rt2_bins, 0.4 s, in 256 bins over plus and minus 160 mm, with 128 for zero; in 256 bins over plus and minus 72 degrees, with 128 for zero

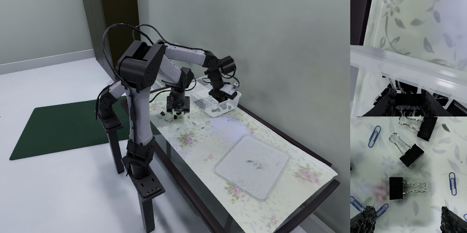R 289 12 51, 23 35 -91, 84 -54 0, 57. L 537 -32 50, 32 -24 -92, -94 -24 -26, 23. Camera -153 -679 631, 42 69 -59, 85 -52 0

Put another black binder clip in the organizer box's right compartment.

0 128 128 128 128 128 128 98 128 128 128 128 128 128 255
